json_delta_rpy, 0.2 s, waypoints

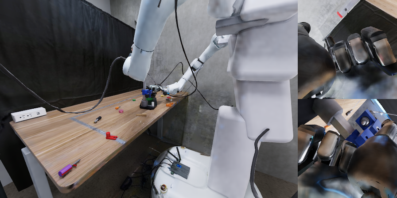R 469 77 124, -14 97 -21, -99 -14 1, 86, tips -35 -114 246, -34 -217 245, -5 -142 145, 21 -138 143, 37 -147 131. L 445 169 364, -6 -100 -2, 100 -6 -3, 40, tips -45 142 232, -45 192 230, -20 155 132, 0 156 130, 15 166 116. Camera 20 779 294, 52 -82 -26, -84 -54 0

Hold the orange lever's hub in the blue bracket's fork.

{"right": {"position": {"x": 3.8, "y": -17.6, "z": 3.9}, "rotation": {"roll": -0.1, "pitch": 0.0, "yaw": -0.1}, "grip": 0.93, "thumb": {"thumb_x": 0.0, "thumb_y": -0.1, "thumb_z": 0.0}, "index": {"index_x": 0.0, "index_y": 0.1, "index_z": 0.0}, "middle": {"middle_x": 0.0, "middle_y": 0.1, "middle_z": 0.1}, "ring": {"ring_x": 0.0, "ring_y": -0.1, "ring_z": -0.1}}, "left": {"position": {"x": -0.1, "y": 0.0, "z": -0.2}, "rotation": {"roll": 0.0, "pitch": 0.0, "yaw": -0.1}, "grip": 0.45, "thumb": {"thumb_x": 0.2, "thumb_y": 0.5, "thumb_z": -0.1}, "index": {"index_x": 0.2, "index_y": -0.5, "index_z": -0.1}}}
